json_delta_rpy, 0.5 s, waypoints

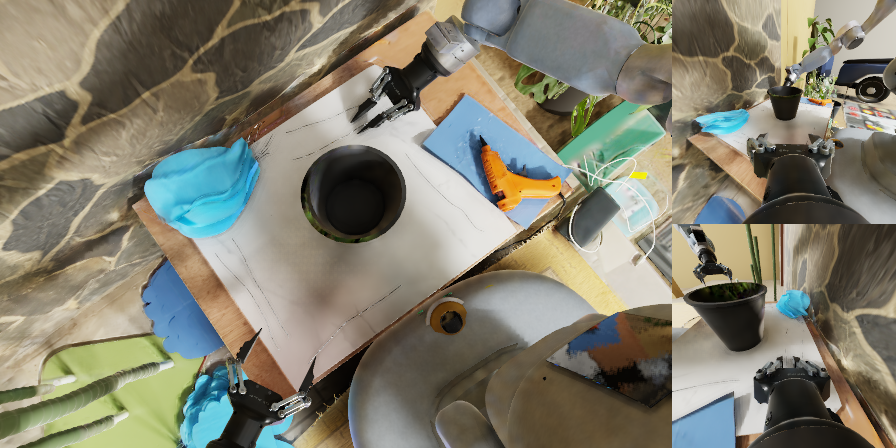R 521 -44 9, 0 82 -57, 100 0 1, 22. L 253 257 104, 49 -77 -42, -84 -54 0, 93. Camera 244 174 1008, 14 -9 -99, -53 -85 0

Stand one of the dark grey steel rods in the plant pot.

{"right": {"position": {"x": -2.7, "y": -1.1, "z": -0.7}, "rotation": {"roll": -0.7, "pitch": 0.4, "yaw": 0.0}, "grip": 0.00}, "left": {"position": {"x": 0.0, "y": -0.1, "z": 0.0}, "rotation": {"roll": 0.0, "pitch": 0.1, "yaw": 0.0}}}
